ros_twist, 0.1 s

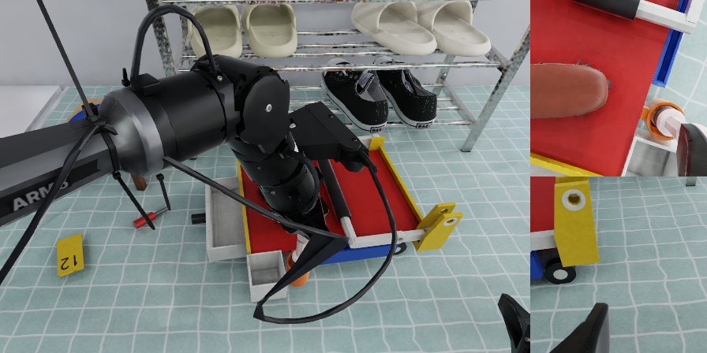R 170 -301 129, 93 -2 -38, -3 -100 -2, 100. L 266 -7 181, 12 -32 -94, -93 -38 1, 18. Camera 6 48 538, 69 0 -72, -1 -100 -1

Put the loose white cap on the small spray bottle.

right_twist: {linear: {x: 0.000, y: 0.000, z: 0.000}, angular: {x: 0.00, y: 0.00, z: 0.00}}
right_gripper: {position: 0.100}
left_twist: {linear: {x: -0.002, y: 0.000, z: 0.012}, angular: {x: -0.02, y: -0.03, z: 0.00}}
left_gripper: {position: 0.000}
